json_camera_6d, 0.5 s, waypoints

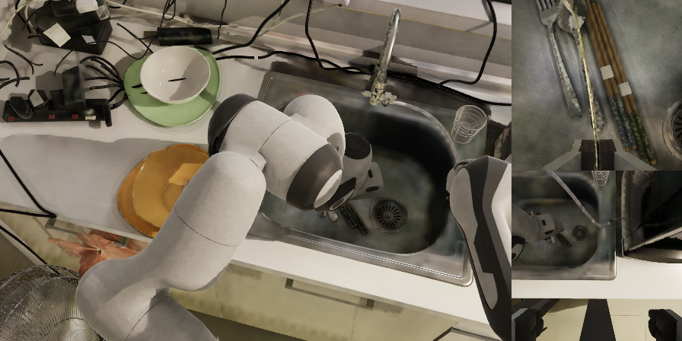R 403 59 956, 0 40 92, 97 24 -10, 78. L 205 79 1454, 0 46 89, 99 -12 7, 3. Camera 1415, 0 -46 -89
{"right": {"position": [0.403, 0.059, 0.956], "rotation": [0.259, -0.888, 0.381, 0.966, 0.237, -0.104], "gripper": 0.078}, "left": {"position": [0.205, 0.079, 1.454], "rotation": [-0.138, -0.878, 0.459, 0.990, -0.121, 0.067], "gripper": 0.003}}

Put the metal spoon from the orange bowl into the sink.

{"right": {"position": [0.403, 0.059, 0.956], "rotation": [0.259, -0.888, 0.381, 0.966, 0.237, -0.104], "gripper": 0.078}, "left": {"position": [0.213, 0.094, 1.492], "rotation": [-0.128, -0.881, 0.455, 0.992, -0.116, 0.056], "gripper": 0.000}}
